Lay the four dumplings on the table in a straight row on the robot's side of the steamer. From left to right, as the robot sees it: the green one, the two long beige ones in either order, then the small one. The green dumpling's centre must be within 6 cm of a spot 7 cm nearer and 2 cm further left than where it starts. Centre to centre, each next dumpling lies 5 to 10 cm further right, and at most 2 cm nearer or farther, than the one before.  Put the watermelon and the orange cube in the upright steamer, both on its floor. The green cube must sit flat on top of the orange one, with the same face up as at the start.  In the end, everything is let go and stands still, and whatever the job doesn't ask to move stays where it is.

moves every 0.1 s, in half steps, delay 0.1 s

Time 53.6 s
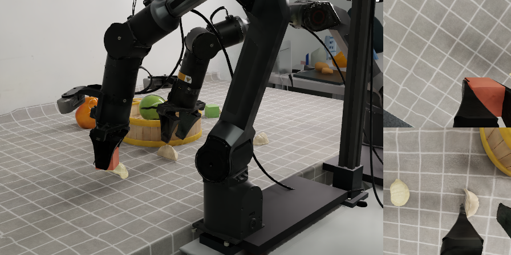C517 R491588528472596507560512579047 L461585472477597506520499598028

R524424549500470500505 L517492555498520500490
R522444545500476500500 L515494544498518500490
R526458550500478498500 L516494548498518500490
R530470552500478498500 L519494555498520500490
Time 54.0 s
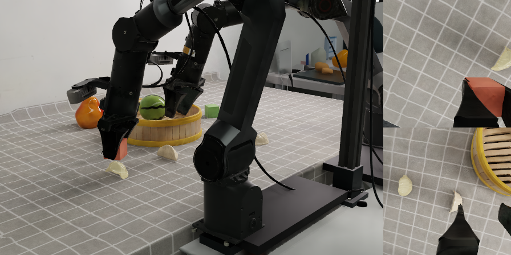C517 R493578535470595504550512586052 L463583479478597508530499595028

R533476561502476498505 L522492565498522500490
R534476565502476498505 L522492567498524500490
R528478566502476500505 L522490567498522500490
R524480566500476502500 L522492567496522499490
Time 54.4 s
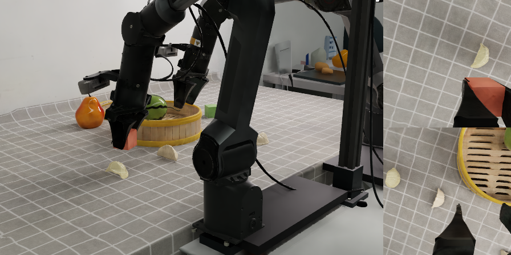C517 R497575545472596502539509592056 L467581490479597512542498591028

R524484566499476504500 L524492568496520499490
R524488566501476504500 L524492568498518500490
R522490565501476506505 L521490569498516500490
R522492565501476506505 L521490569498514500490
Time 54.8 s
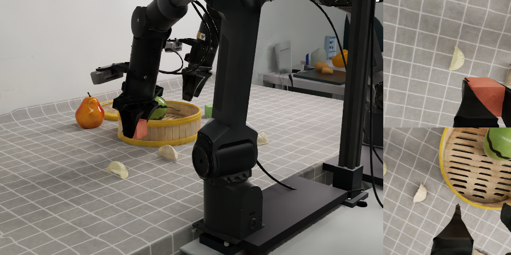C517 R501574557472596500527508596059 L471580502481597514553498585028

R522492565501476506505 L521490569498514502490
R522494565501476506500 L522492567498514502490
R522494565501476504500 L522492567498512502490
R522496565501476506500 L522492567498512500490
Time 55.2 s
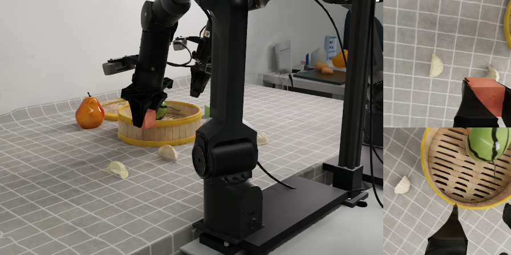C517 R505574569471596498515507599065 L475578514482597516560498580028

R522498565501476506505 L522490567498510500490
R522500563501476506505 L522490567498510502490
R522500563503476506505 L522492567498508502490
R522502563503478506500 L522492567498508502490
